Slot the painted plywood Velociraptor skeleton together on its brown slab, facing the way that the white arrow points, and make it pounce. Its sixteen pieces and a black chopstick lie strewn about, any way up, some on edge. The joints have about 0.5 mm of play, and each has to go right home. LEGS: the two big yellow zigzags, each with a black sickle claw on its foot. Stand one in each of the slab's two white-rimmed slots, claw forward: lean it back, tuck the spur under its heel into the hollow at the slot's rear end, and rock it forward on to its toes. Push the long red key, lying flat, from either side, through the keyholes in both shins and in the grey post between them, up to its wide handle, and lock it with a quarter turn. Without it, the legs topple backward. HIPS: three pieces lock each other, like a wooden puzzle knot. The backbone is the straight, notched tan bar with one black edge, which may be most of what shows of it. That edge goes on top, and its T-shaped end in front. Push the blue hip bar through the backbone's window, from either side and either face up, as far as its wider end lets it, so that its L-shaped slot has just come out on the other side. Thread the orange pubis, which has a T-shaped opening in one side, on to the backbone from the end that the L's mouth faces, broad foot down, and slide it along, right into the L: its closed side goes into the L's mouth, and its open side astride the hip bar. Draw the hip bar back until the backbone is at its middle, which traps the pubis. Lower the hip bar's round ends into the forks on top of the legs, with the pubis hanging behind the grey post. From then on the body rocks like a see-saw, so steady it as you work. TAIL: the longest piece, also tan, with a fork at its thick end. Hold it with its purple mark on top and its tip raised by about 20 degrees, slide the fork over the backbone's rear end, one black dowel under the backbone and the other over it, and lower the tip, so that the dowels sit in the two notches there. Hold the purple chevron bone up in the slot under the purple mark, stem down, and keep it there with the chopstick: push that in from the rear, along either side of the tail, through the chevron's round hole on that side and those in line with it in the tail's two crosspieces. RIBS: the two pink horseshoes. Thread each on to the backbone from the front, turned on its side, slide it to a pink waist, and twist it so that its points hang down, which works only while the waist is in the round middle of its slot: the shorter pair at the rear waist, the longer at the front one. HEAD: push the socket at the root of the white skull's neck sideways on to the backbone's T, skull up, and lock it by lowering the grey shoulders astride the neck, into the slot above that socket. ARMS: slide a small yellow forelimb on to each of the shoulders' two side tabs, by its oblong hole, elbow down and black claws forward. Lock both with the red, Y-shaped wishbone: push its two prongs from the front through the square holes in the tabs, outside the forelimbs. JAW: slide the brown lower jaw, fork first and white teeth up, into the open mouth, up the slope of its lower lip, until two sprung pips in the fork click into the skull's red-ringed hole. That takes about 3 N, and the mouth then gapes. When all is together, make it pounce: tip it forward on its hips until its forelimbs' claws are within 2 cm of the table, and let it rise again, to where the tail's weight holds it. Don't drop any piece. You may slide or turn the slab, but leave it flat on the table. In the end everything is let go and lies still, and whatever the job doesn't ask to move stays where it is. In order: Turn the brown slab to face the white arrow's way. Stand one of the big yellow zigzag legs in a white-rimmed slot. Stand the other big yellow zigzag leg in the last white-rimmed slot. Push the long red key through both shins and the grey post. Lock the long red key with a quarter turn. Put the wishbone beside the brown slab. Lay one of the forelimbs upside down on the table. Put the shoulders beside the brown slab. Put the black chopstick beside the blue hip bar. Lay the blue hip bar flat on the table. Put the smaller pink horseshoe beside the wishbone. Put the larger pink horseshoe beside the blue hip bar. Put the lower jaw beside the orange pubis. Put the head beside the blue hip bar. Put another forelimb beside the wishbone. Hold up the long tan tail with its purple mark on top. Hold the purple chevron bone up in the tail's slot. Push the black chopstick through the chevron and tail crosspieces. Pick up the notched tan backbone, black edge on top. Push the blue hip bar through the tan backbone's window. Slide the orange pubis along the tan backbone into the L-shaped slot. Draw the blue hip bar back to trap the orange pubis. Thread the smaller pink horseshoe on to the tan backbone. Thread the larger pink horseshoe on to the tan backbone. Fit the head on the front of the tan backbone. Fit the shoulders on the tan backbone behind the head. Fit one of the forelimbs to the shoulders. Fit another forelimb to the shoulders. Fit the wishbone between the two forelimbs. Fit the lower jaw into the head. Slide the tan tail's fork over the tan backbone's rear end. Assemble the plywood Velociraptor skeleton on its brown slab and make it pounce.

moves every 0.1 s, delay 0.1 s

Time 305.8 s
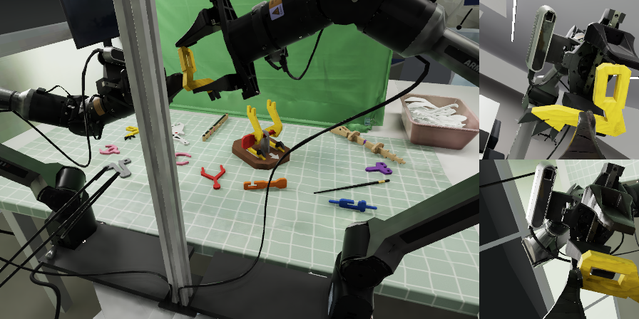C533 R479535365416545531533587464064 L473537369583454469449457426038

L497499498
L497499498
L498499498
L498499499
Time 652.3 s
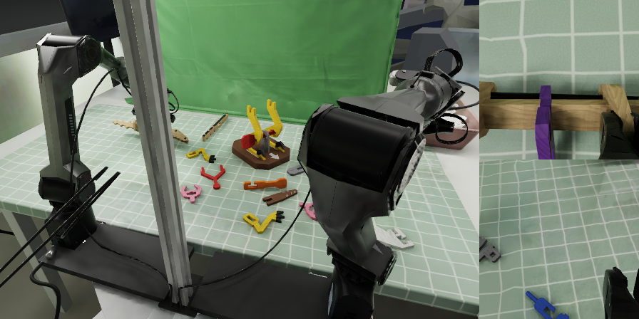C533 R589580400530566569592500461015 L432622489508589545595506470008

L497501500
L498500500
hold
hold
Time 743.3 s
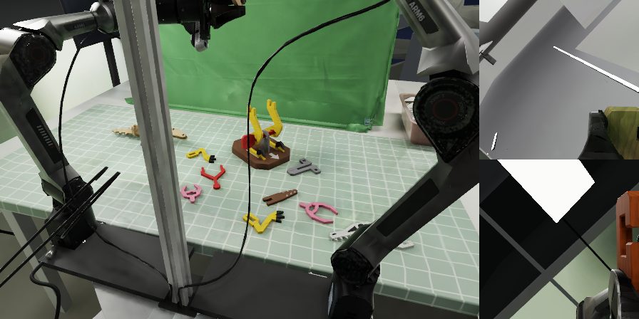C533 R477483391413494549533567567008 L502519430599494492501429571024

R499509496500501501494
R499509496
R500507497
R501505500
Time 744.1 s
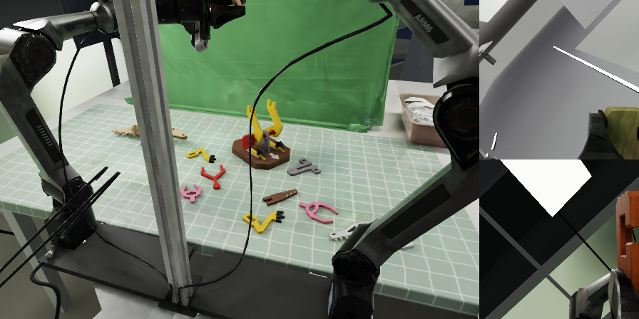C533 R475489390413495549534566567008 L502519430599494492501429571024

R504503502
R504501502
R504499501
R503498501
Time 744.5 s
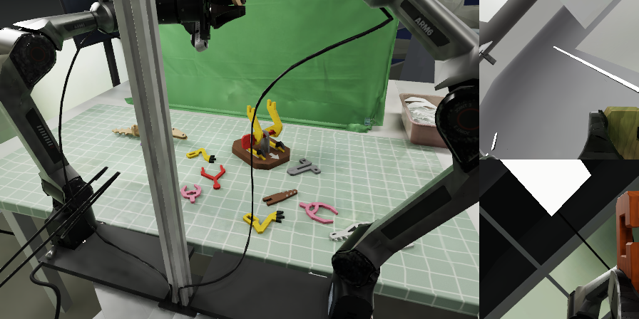C533 R476491391413495549534566567008 L502519430599494492501429571024

R503498501
R503498501
R503499501
R502499500
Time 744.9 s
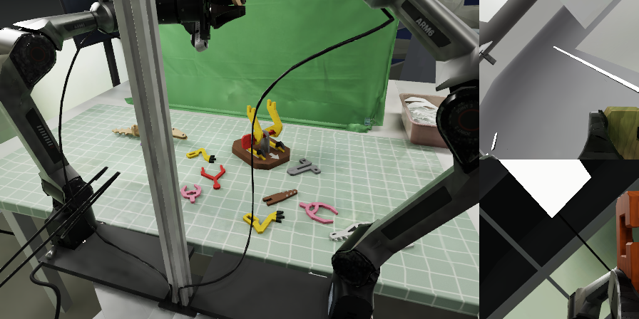C533 R476490391413494550534566567008 L502519430599494492501429571024

hold
hold
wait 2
R500503502500503496494
R501505504500507493494
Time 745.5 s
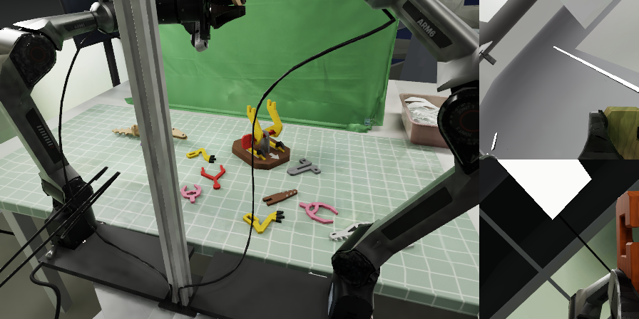C533 R477490391414493550534566567008 L502519430599494492501429571024

R501505504500507493494
R501505505499505495494
R500506505499502497494
R499505504
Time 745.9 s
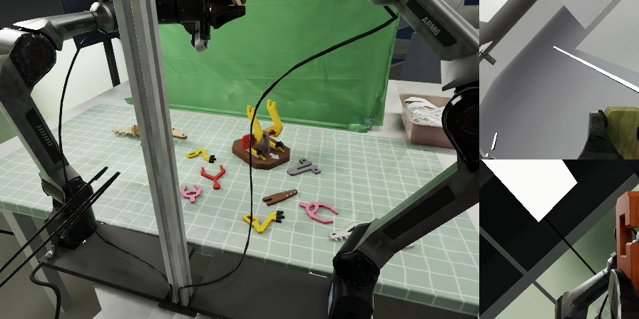C533 R478491392417497556541564565008 L502519430599494492501429571024

R499506505
R498506504
R497506503
R497505501
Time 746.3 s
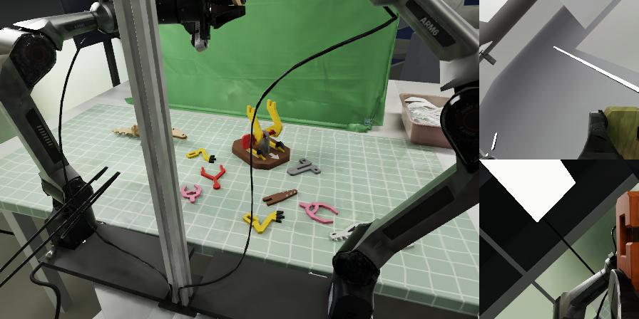C533 R478491393417497556541564564008 L502519430599494492501429571024

R497504502
R497504502
R497504501
R497504501
R497504501
R497503501
R498503501
R498503501
hold
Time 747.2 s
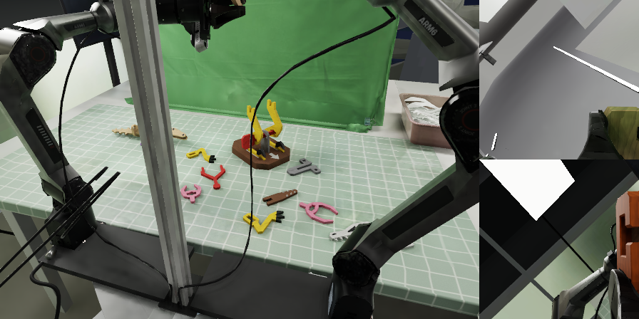C533 R478492393417498556542564564008 L502519430599494492501429571024

hold
R500502502
R500502503
R500502502
R500502502
R500502502
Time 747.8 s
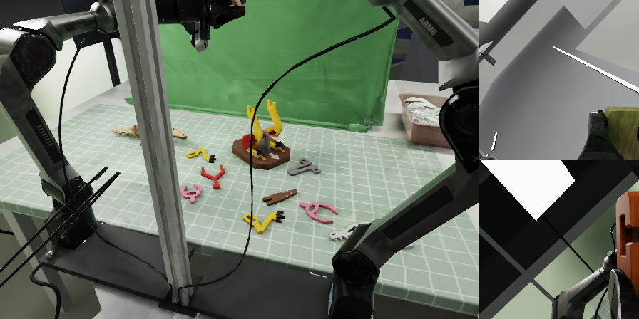C533 R478492393417498556542564564008 L502519430599494492501430571024

R500502502
R500502501
R500502501
R500502501
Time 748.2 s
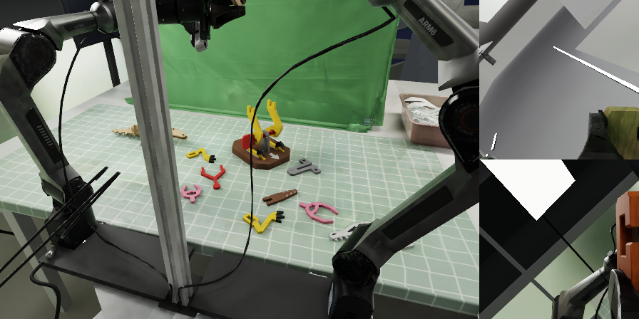C533 R478492393417498556542564564008 L502519430600494492501430571024

R500502501
R500502501
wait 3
R501501500
R503501500
R504501500
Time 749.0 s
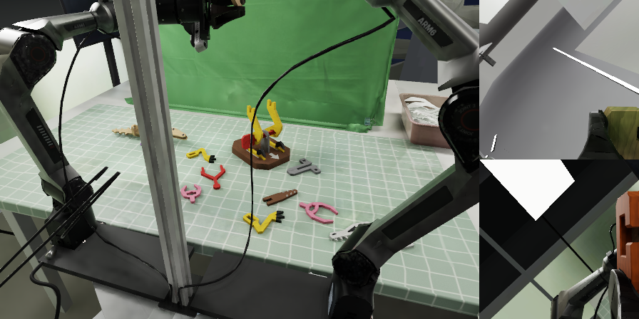C533 R478492394417498556542564564008 L502519431600494493501429571024

R505501499
R504502500 L501499498
R502502501 L501499498
R501501500500498501494 L500499498
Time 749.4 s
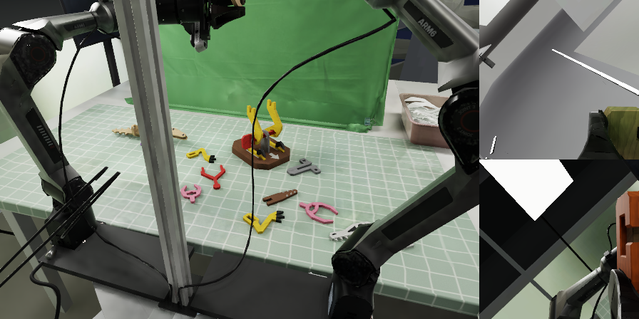C533 R479493394417499556542564564008 L502519431600494494501429571024

R501501499501496503494 L500499498
R501501499501497503494 L500499498
hold
R501499498
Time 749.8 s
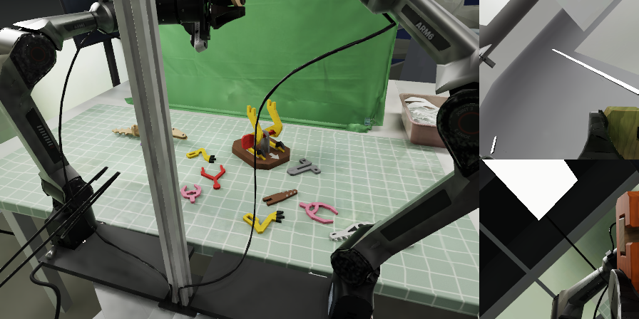C533 R479494395416497554539565565008 L502519431600494493501429570024

R501497497
R501495496
R501495496
R501496496
R502496497
R502496498
R502496498
R501496497
R501496497
R501497498
R501497498
R502497499
R502497499
R501497499
R501498499
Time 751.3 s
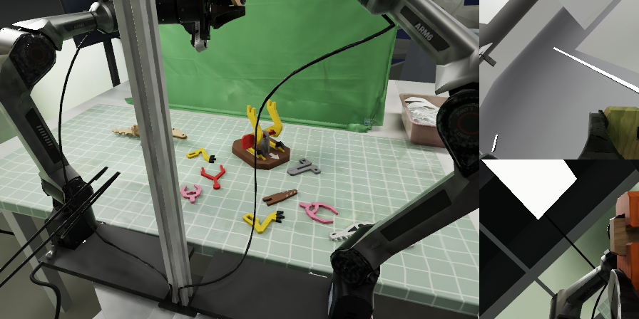C533 R479495395416497554539565565008 L502519430600494493501429570024

R501498499
R501498500
R501498499
R501498500
R501498500
R501498500
hold
R500499502498498503494
R500501504497497505494
R500503506497497504494
R501506508498499502494
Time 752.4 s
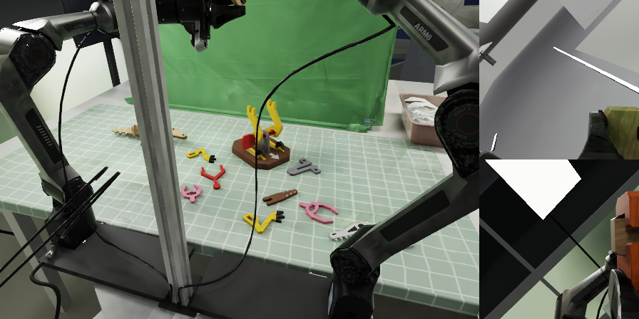C533 R479494395414495552535567565008 L502519430600494492501430571024

R501508508
R501509507
R500511505
R501511507
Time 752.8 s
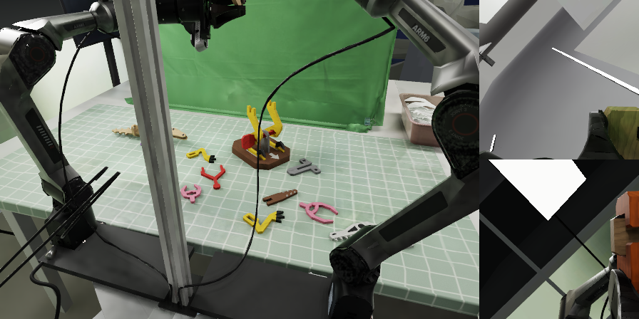C533 R479494395414493550533568566008 L502519431600494493501429571024

R502510510
R502511513
R502513514499501499494
R502514514
